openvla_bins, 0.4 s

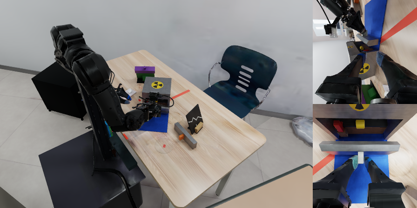R -10 41 1112, 8 7 99, 99 7 -9, 12. L -153 -18 1118, 89 45 11, -41 64 65, 22. Camera 825, 0 -73 -68

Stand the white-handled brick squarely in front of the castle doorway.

128 128 128 127 127 128 0 128 128 128 128 128 128 60
